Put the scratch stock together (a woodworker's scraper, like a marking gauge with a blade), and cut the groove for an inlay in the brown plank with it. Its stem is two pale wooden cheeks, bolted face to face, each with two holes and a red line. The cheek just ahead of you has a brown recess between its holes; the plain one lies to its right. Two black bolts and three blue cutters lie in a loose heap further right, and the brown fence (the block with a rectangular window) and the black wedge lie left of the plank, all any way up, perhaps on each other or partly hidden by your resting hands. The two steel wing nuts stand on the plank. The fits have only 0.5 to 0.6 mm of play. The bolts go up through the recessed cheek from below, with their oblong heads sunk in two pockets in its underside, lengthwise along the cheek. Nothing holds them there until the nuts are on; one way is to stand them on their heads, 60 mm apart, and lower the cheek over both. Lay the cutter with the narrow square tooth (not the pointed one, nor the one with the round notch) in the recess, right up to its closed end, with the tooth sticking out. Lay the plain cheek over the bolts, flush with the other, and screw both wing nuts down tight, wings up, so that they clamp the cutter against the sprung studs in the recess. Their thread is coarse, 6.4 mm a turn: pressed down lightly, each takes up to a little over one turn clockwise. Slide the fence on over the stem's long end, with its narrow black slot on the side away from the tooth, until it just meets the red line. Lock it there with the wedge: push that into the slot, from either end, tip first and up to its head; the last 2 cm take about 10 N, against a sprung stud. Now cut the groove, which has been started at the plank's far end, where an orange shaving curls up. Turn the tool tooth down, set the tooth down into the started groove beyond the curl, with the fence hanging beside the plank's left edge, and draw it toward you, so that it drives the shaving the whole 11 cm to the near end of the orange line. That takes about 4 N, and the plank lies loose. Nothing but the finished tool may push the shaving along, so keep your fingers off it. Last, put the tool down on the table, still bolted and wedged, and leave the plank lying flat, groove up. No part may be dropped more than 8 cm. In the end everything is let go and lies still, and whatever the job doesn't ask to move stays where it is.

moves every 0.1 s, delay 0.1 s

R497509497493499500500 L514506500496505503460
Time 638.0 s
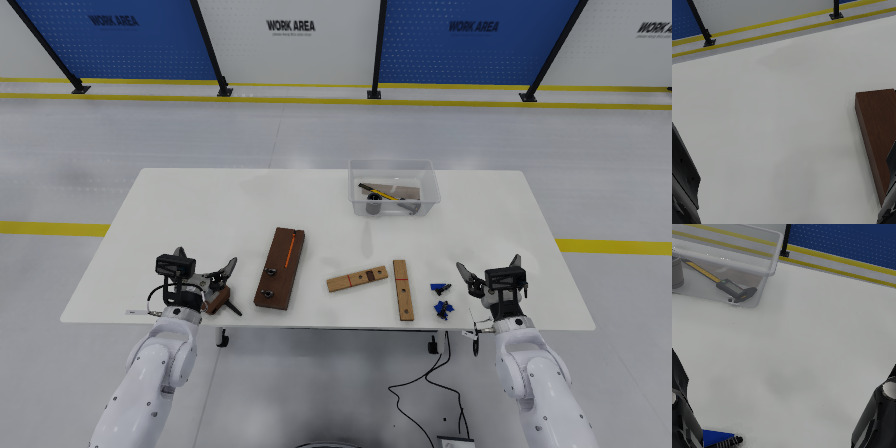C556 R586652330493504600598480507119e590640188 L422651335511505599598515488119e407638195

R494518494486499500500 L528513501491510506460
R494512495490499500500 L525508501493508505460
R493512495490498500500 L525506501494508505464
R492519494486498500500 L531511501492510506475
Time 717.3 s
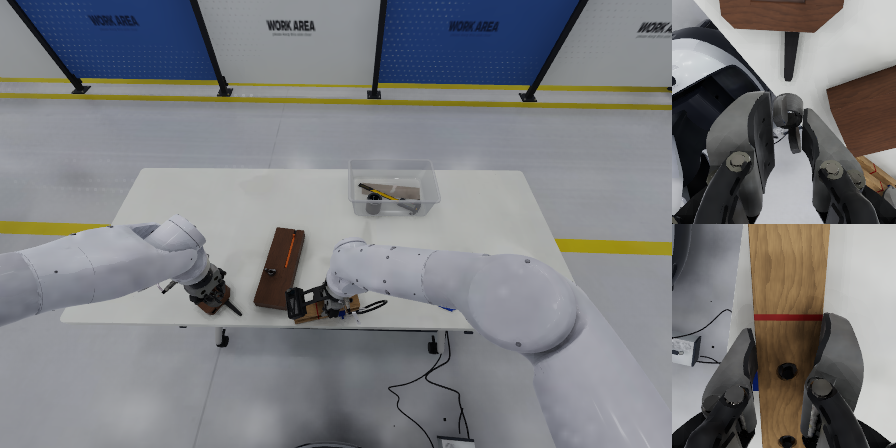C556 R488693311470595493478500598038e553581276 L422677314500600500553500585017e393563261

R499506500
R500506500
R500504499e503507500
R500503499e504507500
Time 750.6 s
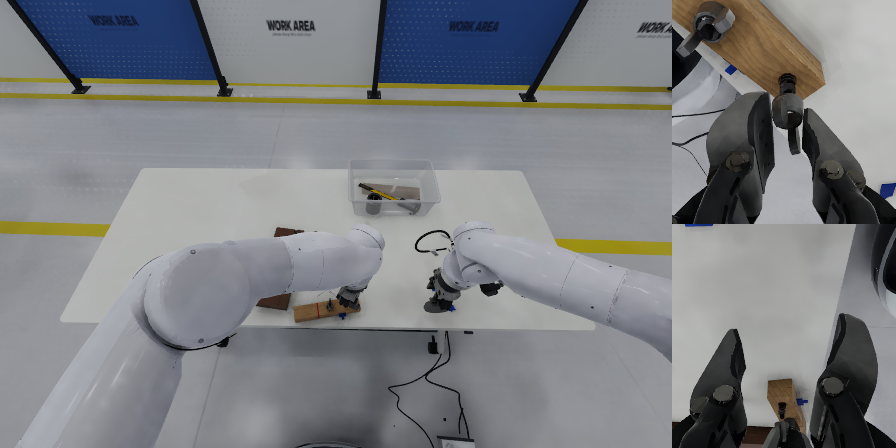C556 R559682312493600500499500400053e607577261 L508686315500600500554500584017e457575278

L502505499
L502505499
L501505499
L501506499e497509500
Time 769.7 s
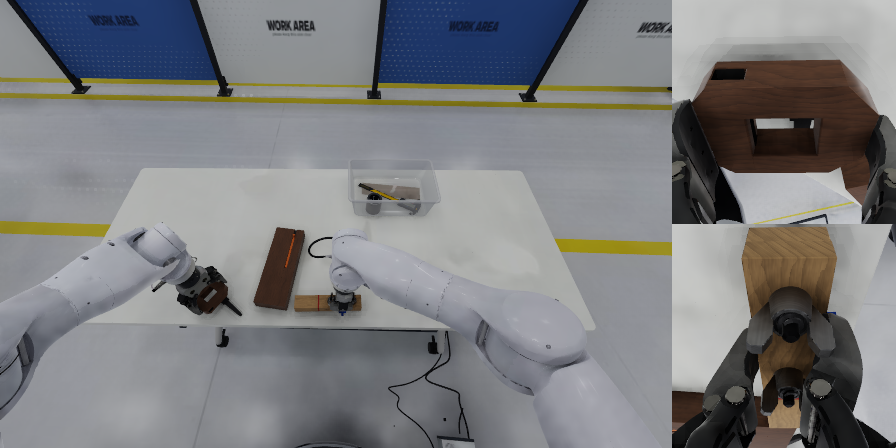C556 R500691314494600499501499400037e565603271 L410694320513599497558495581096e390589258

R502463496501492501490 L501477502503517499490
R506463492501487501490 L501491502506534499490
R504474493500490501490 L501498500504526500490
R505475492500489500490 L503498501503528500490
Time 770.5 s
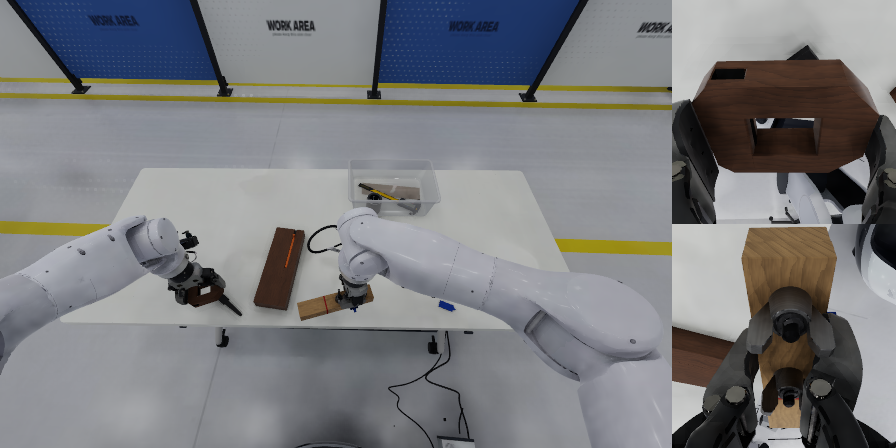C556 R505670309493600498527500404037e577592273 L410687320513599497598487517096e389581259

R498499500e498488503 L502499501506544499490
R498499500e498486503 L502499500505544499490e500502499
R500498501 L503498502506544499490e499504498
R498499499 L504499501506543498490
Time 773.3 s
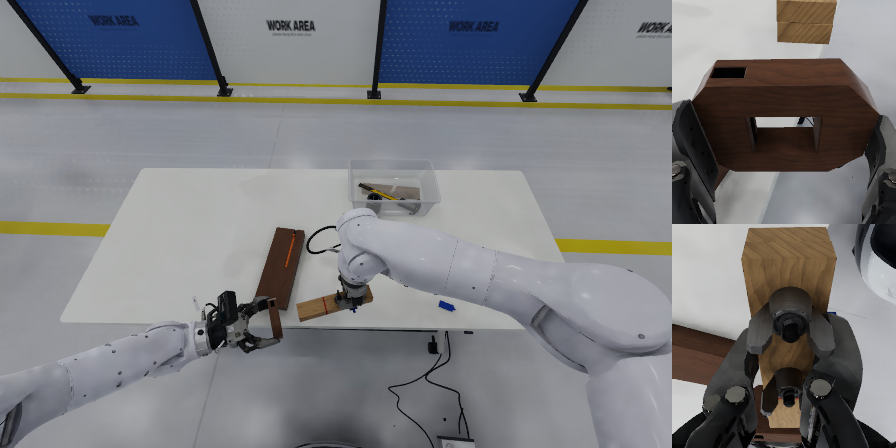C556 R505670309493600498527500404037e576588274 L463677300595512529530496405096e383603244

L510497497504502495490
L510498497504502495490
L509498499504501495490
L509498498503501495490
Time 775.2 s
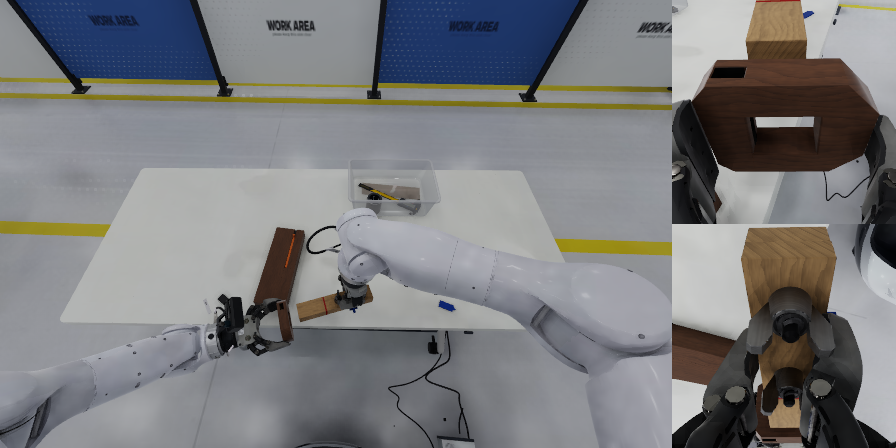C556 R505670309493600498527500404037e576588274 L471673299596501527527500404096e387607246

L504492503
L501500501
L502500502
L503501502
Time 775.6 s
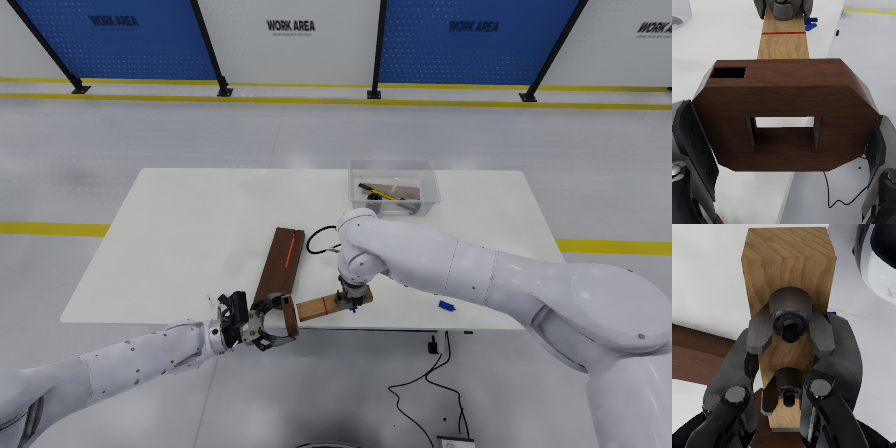C556 R505670309493600498527500404037e576588274 L473670300596500527527500404096e386605246

L504500501
L503500501
L503500501
L504500502
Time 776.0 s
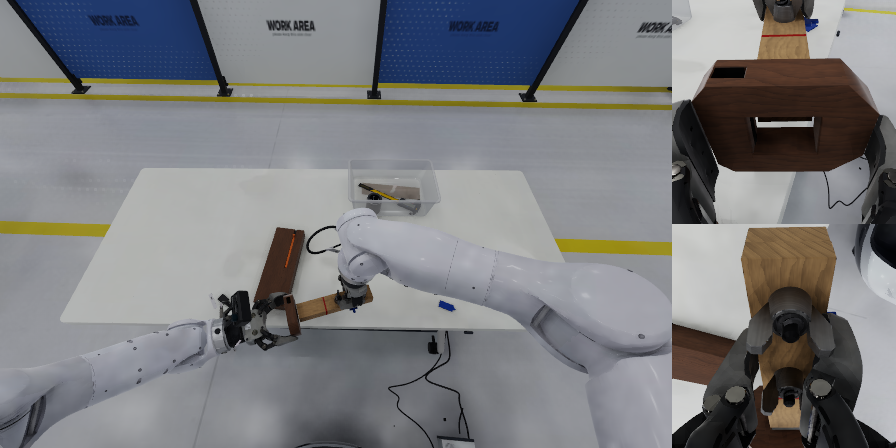C556 R505670309493600498527500404037e576588274 L475670301596500527527500404096e386605246

L504500501
L502500502
L501500503
L501499502
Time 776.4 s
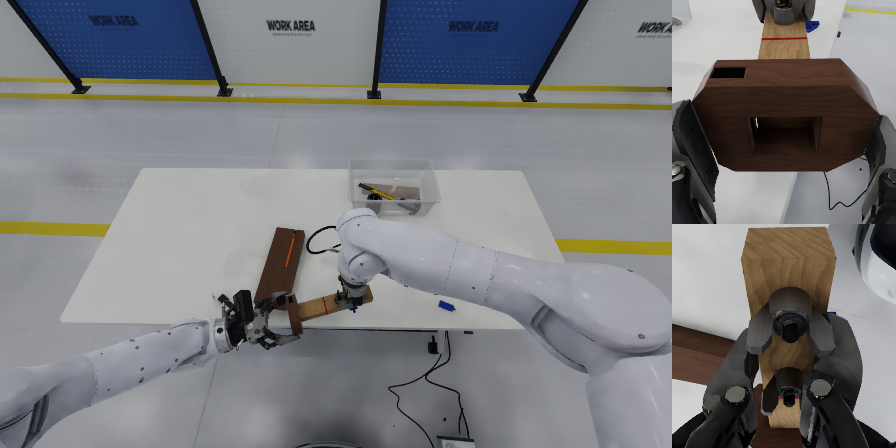C556 R505670309493600498527500404037e576588274 L476670301596500527527500404096e387606247

L501498500500499499490
L501499499
L501501498
L501502499
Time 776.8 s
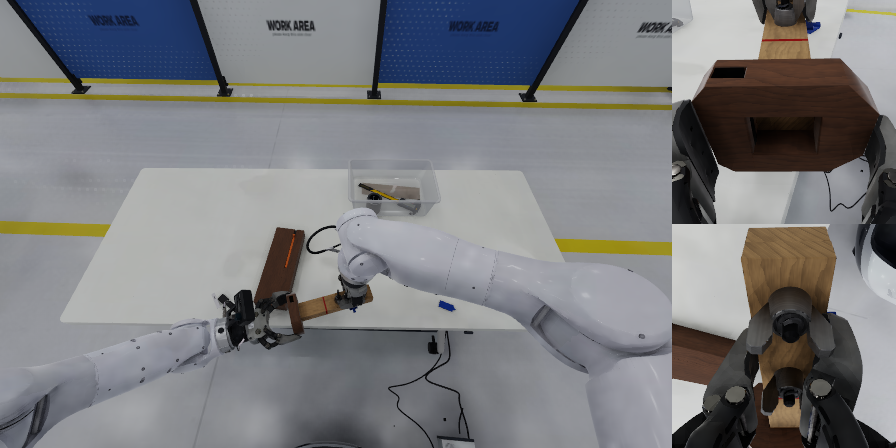C556 R505669309493600498527500404037e576588274 L476670301596500528528500404096e387606247

L501503501
L501501502
L500499503
L500498501500500499490
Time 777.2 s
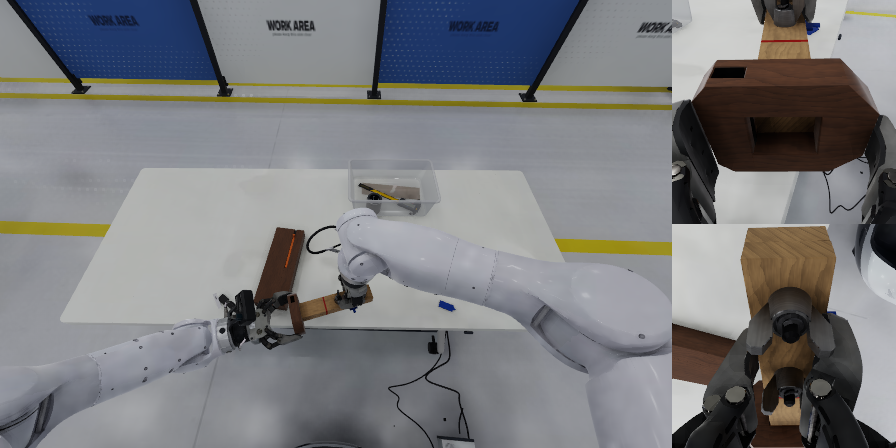C556 R505669309493600498527500404037e576588274 L477670301596500527527500404096e388606247

L501497500
L501499501
L501500501
hold
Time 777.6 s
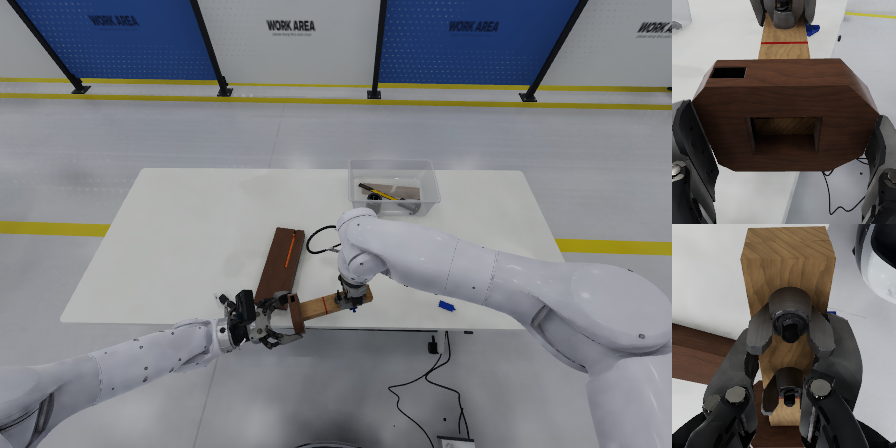C556 R505669309493600498527500404037e576588274 L477670301596499527527500404096e388606247

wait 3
L502500502
L505500503
L506500503
L507499503
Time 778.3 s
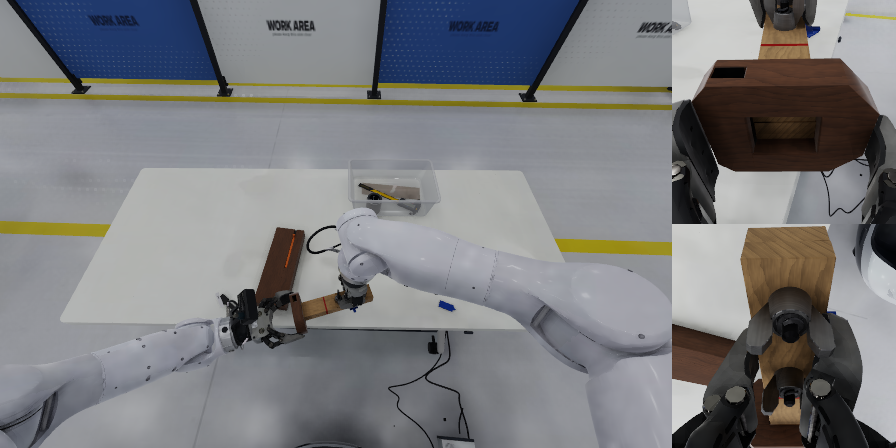C556 R505670309493600498527500404037e576588274 L478670302596499527527500404096e388607248

L508499503
L508499503
L508498502
L508498502
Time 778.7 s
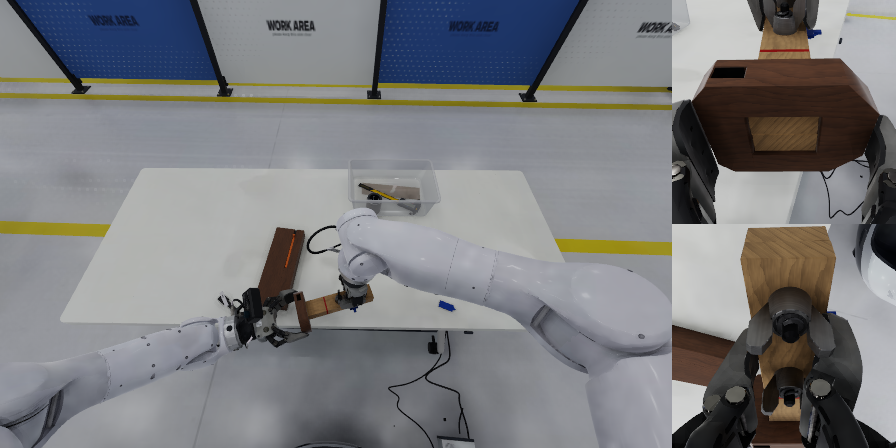C556 R505670309494600498527500404037e576588274 L481670302596499528528500404096e389608248

L508499502
L508499503
L508499503
L507499502
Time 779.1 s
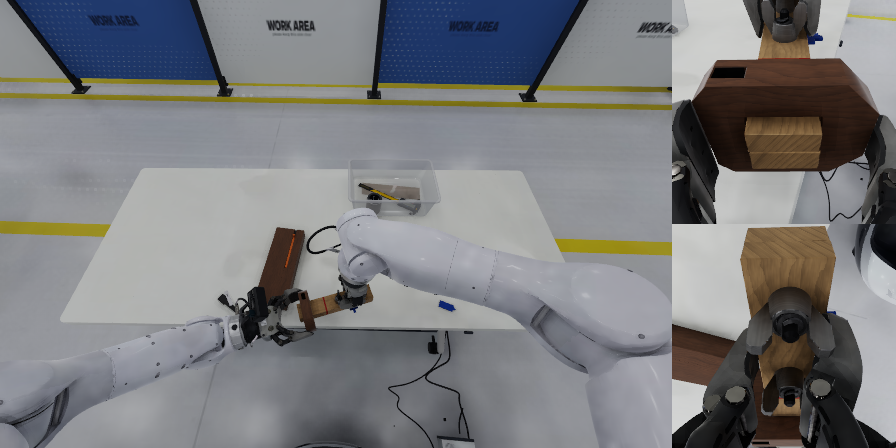C556 R505670309493600498527500404037e576588274 L484670303596499528528500404096e391608249

L507500503
L507500503
L507500503
L507500503
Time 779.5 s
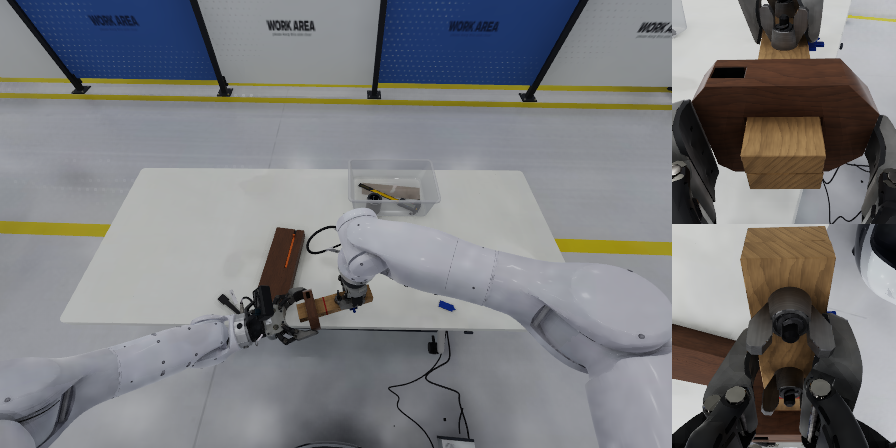C556 R505670309493600498527500404037e576588274 L486670304596498527527500404096e392609250

L507500503
L506500503
L506500503
L506500503
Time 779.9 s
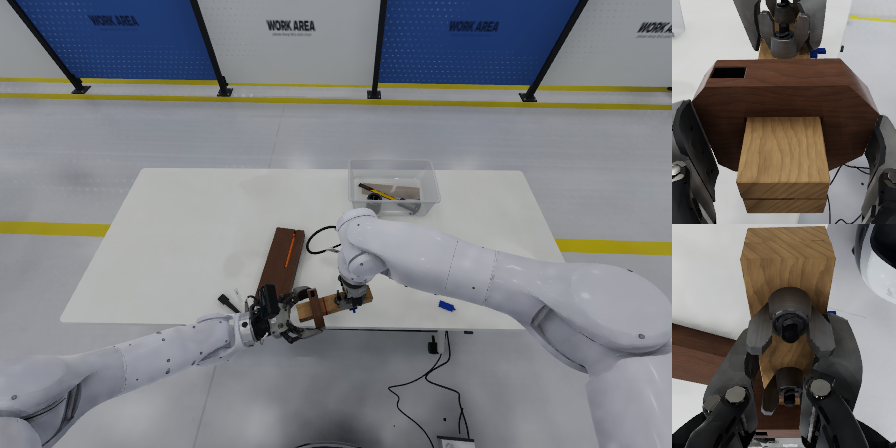C556 R505670309493600498527500404037e576588274 L489670304596498527527500404096e393610251

L506500503
L503501502
hold
hold
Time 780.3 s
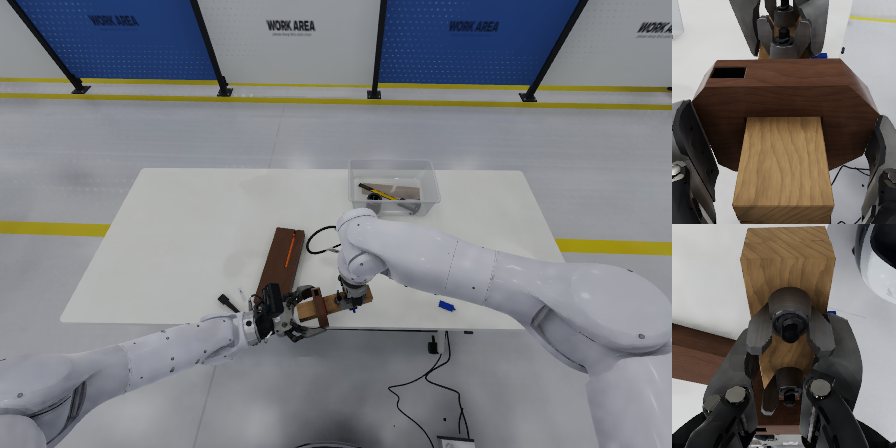C556 R505670309493600498527500404037e576588274 L491670305596498527527500404096e394610252

hold
L499500500500500501517
L499500500500500501517
L499500500500500500515
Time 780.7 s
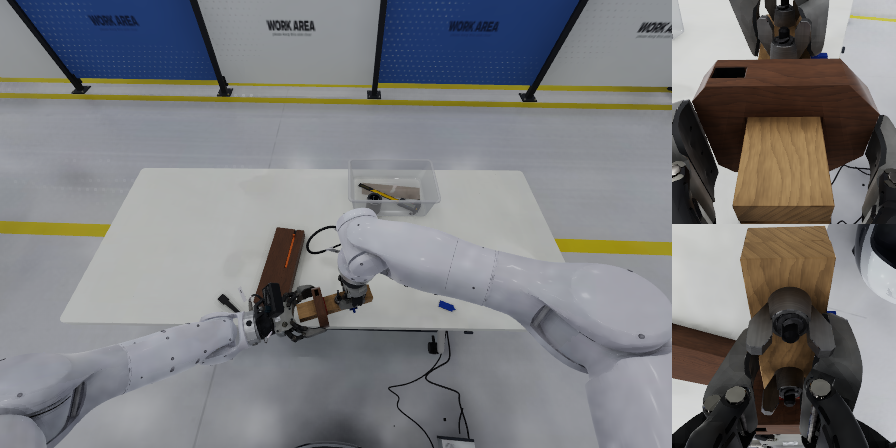C556 R505670309493600498527500404037e576588274 L491670305596499528528500404102e394610252

hold
hold
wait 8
R502514506499503500490 L488500496
R504528510499506501490 L476500493
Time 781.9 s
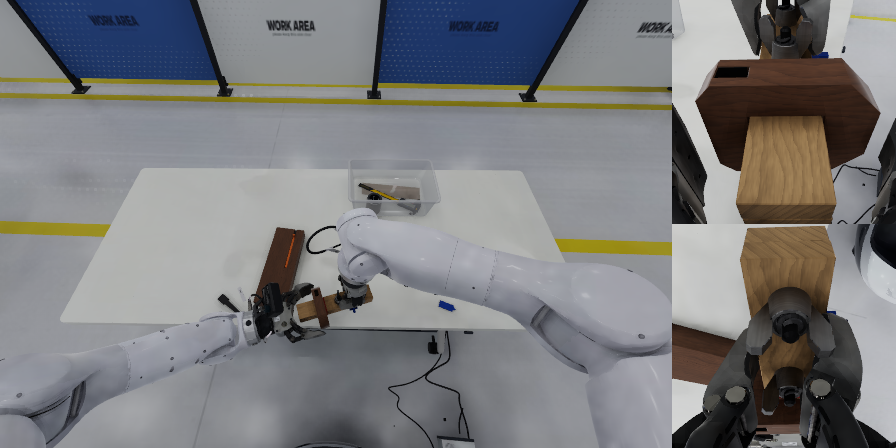C556 R505670309493600498526500404037e576588274 L490670305596498527527500404111e393610251

R506531510498507500490 L471502494
R505531509498507500490 L469502493
R503533511499506501490 L466501492499500501500
R505528507499505501490e493522495 L471502494
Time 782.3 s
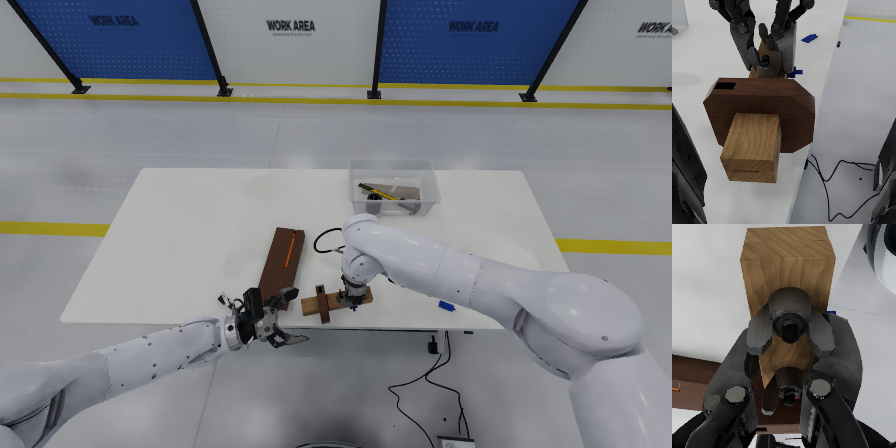C556 R506682314492600497518499402037e573594273 L480670302596498527527499404111e389607248

R503519503499503500490e496517495 L476503500492499503500
R499512501 L477504504485499505500
R498510500 L477503507482499506500
R499509500 L481502508482499506500
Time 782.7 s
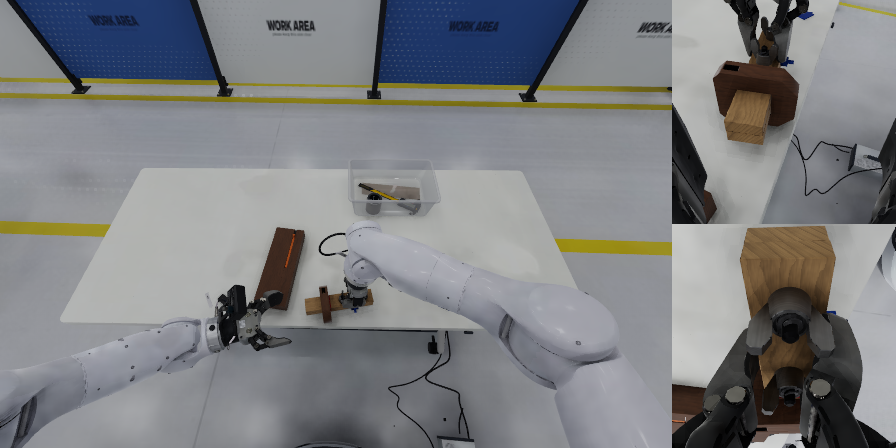C556 R508690315492600497514498401037e571600272 L470672301596507527527485405111e385603245

R500507500 L483502509483498505500e491490493
R500505500 L484502508483498505500e492491494
R500503500 L483502508482497505500
R500501499 L483502509483497506500
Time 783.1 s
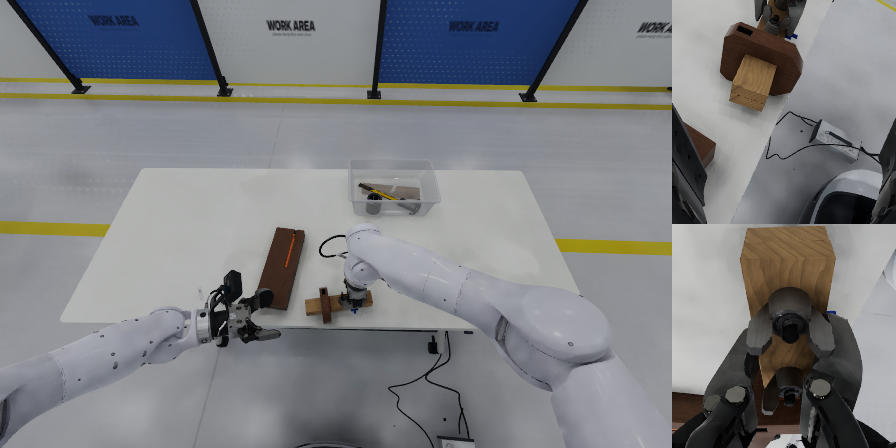C556 R507692315492600497514498401037e570601272 L463674304594524524532459415111e381598244

L483502509483497506500
L484502508483496506500
L483502508483495506500
L483502508483495506500
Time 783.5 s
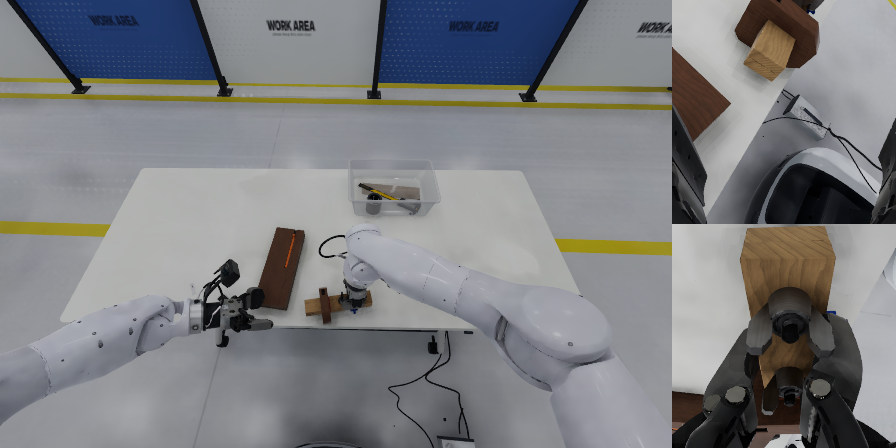C556 R507692315491600497514498401037e570601272 L457676306590538521541441430111e380593244

L483502508484495507500
L483503509484494507500
L483503509484493507500
L483503509484493507500
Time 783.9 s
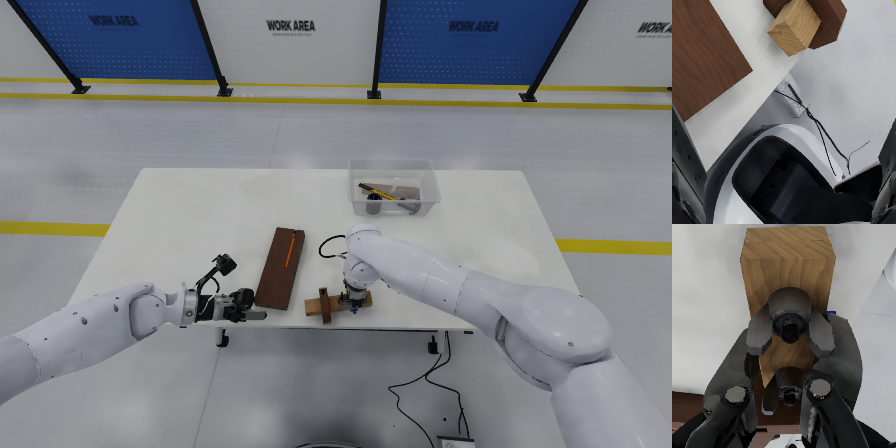C556 R507692315491600497514498401037e570601272 L451678308584551517552430451111e380589246

L484503509485493507500
L484503509485492507500e500498501
Re498495502 L484503508484492508500e500499501
Re498495502 L484502509485491507500
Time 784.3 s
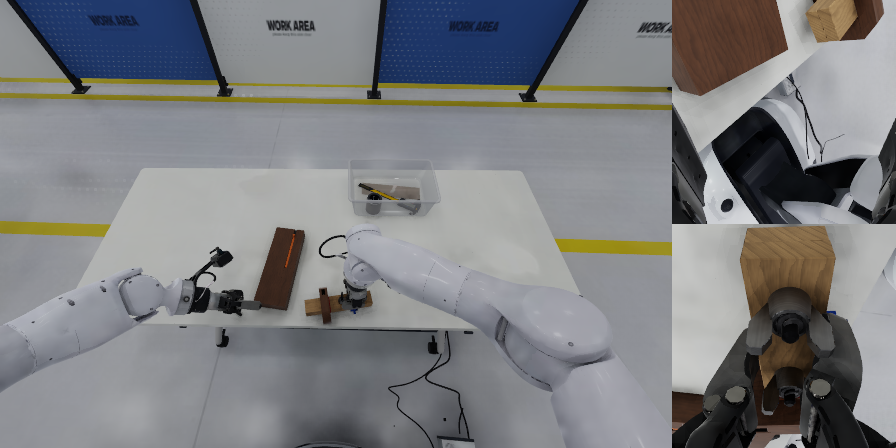C556 R507692315491600497514498401037e570601272 L446680310577562513563428471111e380587247

L484502509486490508500
L484502510486490508500
L485502509486490508500
L484503509486490508500
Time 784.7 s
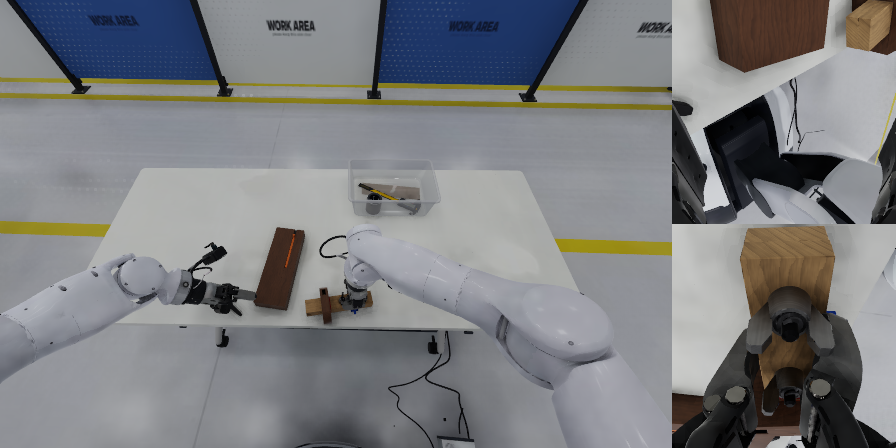C556 R508692315492600497514498401037e570600272 L439682313568573508573432497111e381586249

L485502508487490508500
L484503508487489509500
L485503508487488509500
L485502509488488509500
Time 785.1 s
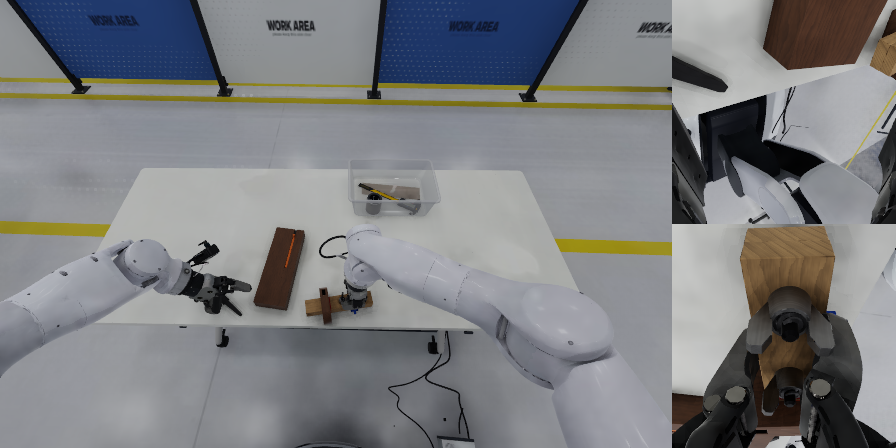C556 R508692315492600497514498401037e570600272 L432684316556583502580445525111e384585253

L485502508489488509500
L485502508489488509500
L485503508489487510500
L485503509489487510500e510504510
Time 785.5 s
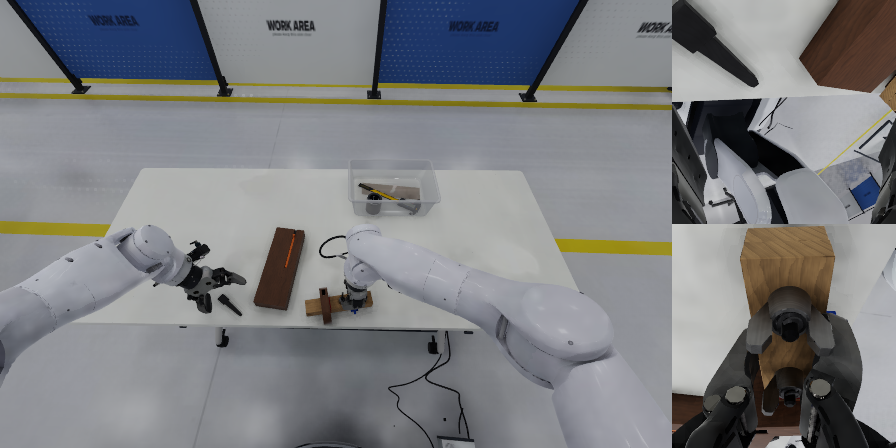C556 R508692315492600497514498401037e570600272 L427685318546589497580460545111e387585256

L485502508490487510500e510505509
L485503508490487510500
L492502505494493506500
L493502505496493505500
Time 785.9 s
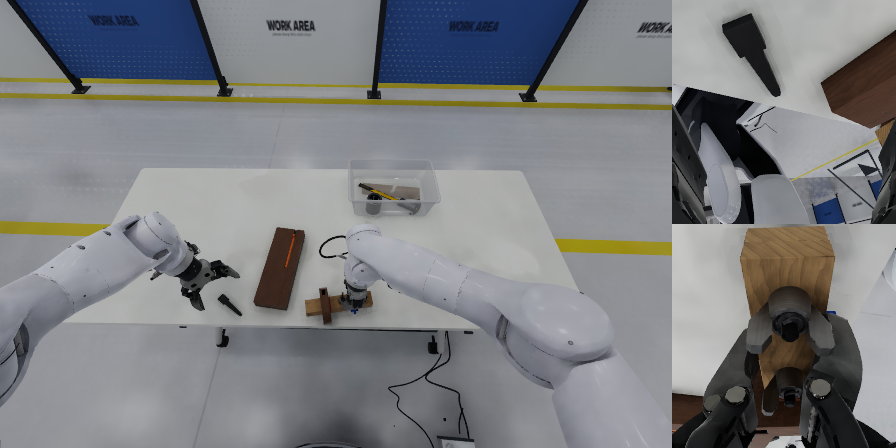C556 R508692315492600497514498401037e570600272 L421686321534594491575479562111e392586260

L491502503495491506500
L490502504495491507500
L494501503497495504500
L495501503497496503500
